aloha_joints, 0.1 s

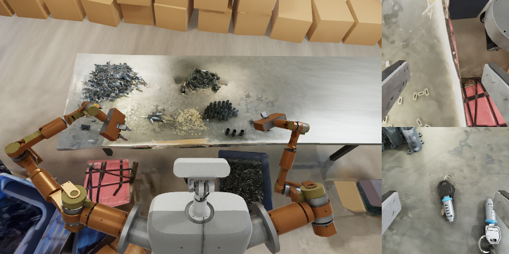R joints 148 -77 -60 -99 27 98 -29, 590 -395 92, 58 29 -76, 43 -90 -1, 70. L joints -2 26 -22 -96 -108 68 60, 478 370 110, -10 -51 -86, -98 19 0, 51. Camera -130 46 1284, 49 -3 -87, -1 -100 2
[-0.043, 0.461, -0.386, -1.679, -1.893, 1.189, 1.040, 0.60, 2.581, -1.339, -1.041, -1.726, 0.464, 1.710, -0.506, 0.83]

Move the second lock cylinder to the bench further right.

[-0.043, 0.461, -0.386, -1.679, -1.893, 1.189, 1.040, 0.60, 2.587, -1.338, -1.041, -1.728, 0.463, 1.716, -0.502, 0.83]
